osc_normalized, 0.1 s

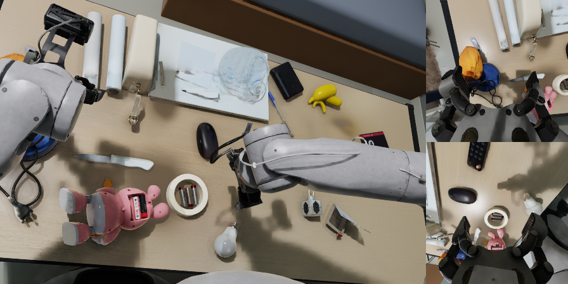R 334 -148 132, 9 -24 -97, -93 -36 0, 119. L 460 248 195, 57 -7 -82, -15 -99 -2, 121. Camera 135 213 836, 35 -36 -87, 4 -92 40

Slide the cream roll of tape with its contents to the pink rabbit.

[0.000, 0.000, 0.000, 0.000, 0.000, 0.000, -1.00, 0.000, 0.000, 0.000, 0.000, 0.000, 0.000, -1.00]
